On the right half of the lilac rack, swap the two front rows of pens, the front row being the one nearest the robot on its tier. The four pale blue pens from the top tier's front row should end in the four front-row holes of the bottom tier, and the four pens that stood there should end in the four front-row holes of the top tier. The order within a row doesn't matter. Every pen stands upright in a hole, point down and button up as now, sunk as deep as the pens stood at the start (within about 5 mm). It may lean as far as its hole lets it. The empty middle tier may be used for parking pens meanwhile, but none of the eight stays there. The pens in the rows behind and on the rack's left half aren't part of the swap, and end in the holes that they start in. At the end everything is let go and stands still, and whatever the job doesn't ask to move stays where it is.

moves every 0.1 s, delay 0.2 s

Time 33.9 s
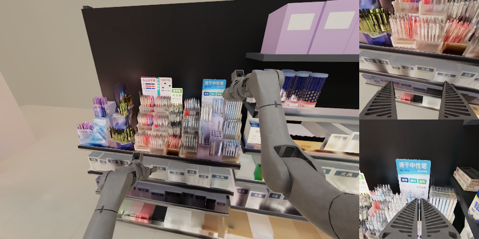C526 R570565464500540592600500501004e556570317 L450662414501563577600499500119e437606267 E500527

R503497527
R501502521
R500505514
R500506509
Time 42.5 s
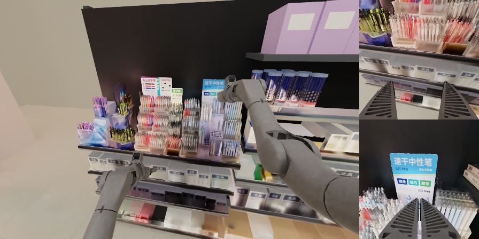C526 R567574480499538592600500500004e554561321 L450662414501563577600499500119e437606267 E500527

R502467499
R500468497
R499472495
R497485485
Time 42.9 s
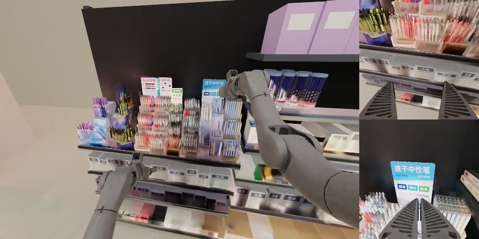C526 R568564479500539592600500500004e554559322 L450662414501563577600499500119e437606267 E500527

R495494476
R492513461
R490525451
R490540448
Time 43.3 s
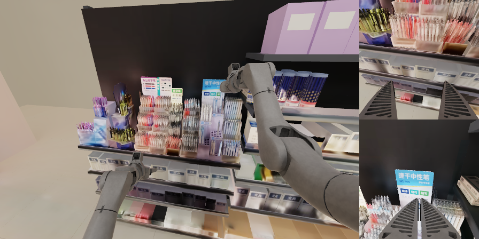C526 R567559472500537593600500501004e554562320 L450662414501563577600499500119e437606267 E500527

R491550448
R493560454
R493566461
R494568472
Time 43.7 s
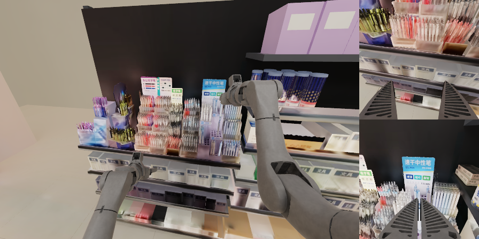C526 R563574451500537593600500500004e552583305 L450662414501563577600499500119e437606267 E500527

R495569479
R497565487
R498561492
R499555495
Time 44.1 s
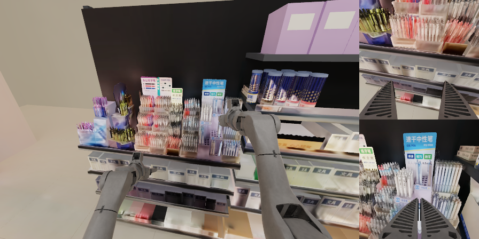C526 R562598443499538593600500501004e551596290 L450662414501563577600499500119e437606267 E500527

R499550496
R499542498
R499537499
R500528505
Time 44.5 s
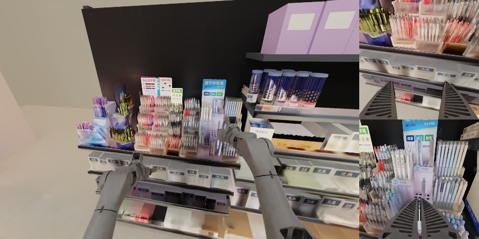C526 R561617442499538592600500500004e551601282 L450662414501563577600499500119e437606267 E500527

R501521510
R502511511
R502502512
R502498508
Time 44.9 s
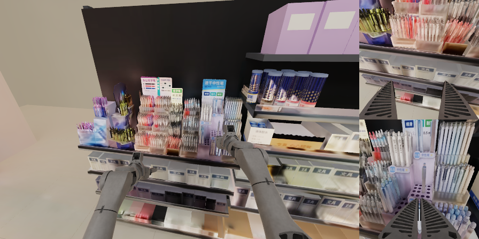C526 R562626444499539592600500500004e551601281 L450662414501563577600499500119e437606267 E500527

R501497504
R501497502
R501497502
R501497502
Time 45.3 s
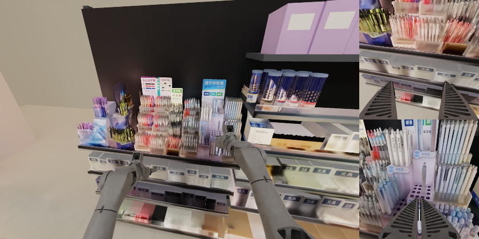C526 R562627445499539592600500501004e551601282 L450662414501563577600499500119e437606267 E500527

R501497502
R501498501
hold
hold
hold
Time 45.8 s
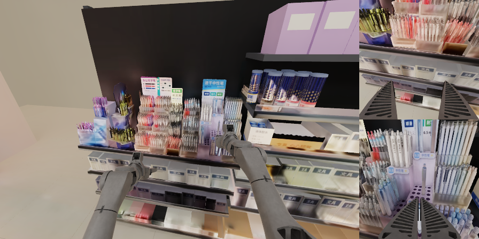C526 R562626446500539592600500500004e551601283 L450662414501563577600499500119e437606267 E500527

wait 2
R500505500
R499509500
R499507500
R500508499
R501510499
R502513498
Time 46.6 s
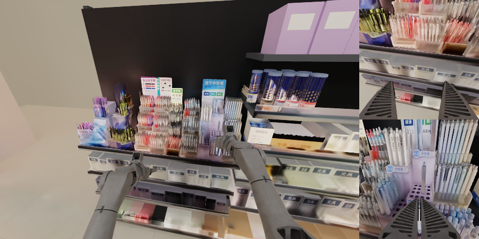C526 R562627446500538592600500500004e551601283 L450662414501563577600499500119e437606267 E500527

R502514498
R502514497
R502514497501500500500
R503514497
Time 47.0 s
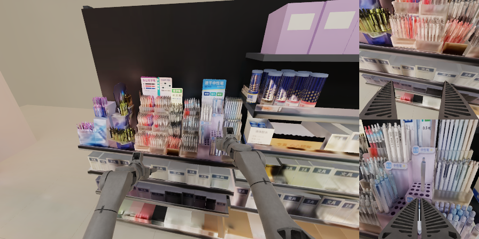C526 R562631446499538592600500501004e551601282 L450662414501563577600499500119e437606267 E500527

R502512497
R501509498
R501508498
R501506498500500500514
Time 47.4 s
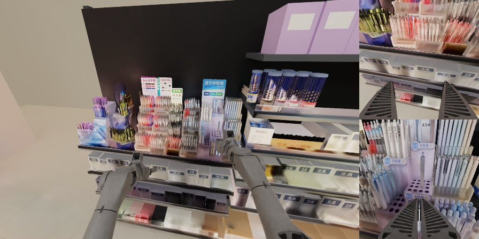C526 R563634446500537593600500501004e552601281 L450662414501563577600499500119e437606267 E500527

R501505498500500500510
R500504498499500500506
R500504498
R500504498
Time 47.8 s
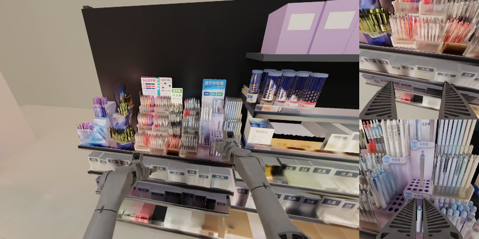C526 R563634446500537593600500500013e552601281 L450662414501563577600499500119e437606267 E500527

R500502498
R500502498
R500503498
R500503499
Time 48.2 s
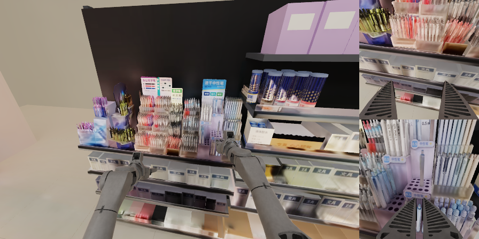C526 R563635446500537593600500500013e552601281 L450662414501563577600499500119e437606267 E500527

hold
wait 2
R500500494
R500499488
R495497483
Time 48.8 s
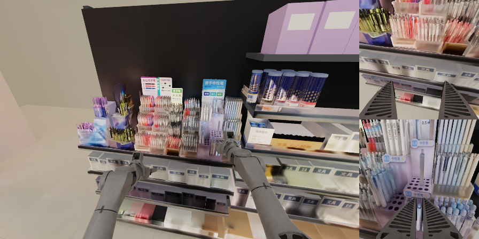C526 R563635445500538593600500500013e552602280 L450662414501563577600499500119e437606267 E500527

R491498480
R486500484499499500500
R484501488
R488499492
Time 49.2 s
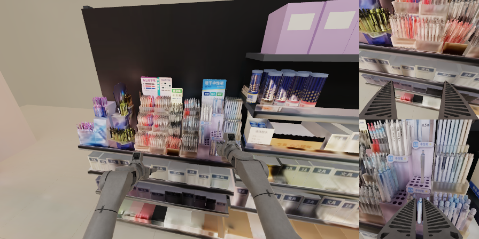C526 R562634439500538593600500500013e551604275 L450662414501563577600499500119e437606267 E500527

R490499494
R494500497
R496499500
R498498501
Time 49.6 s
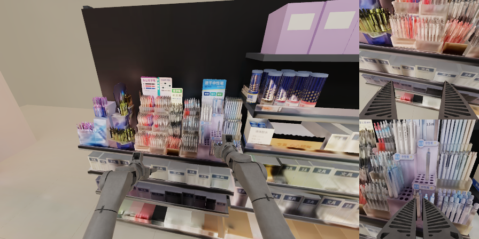C526 R558635436499539592600501501013e549605272 L450662414501563577600499500119e437606267 E500527

R498498501
R498498501
R498498501
R499498501
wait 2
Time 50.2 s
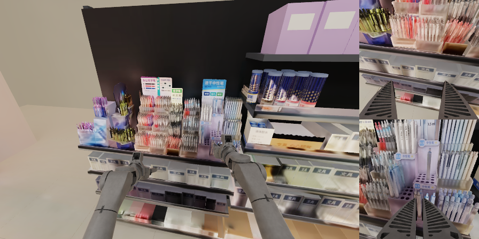C526 R557635436499539592600500501013e549604273 L450662414501563577600499500119e437606267 E500527

hold
R499497506
R499496512
R500495517
R500495520
R500495520
R501495519
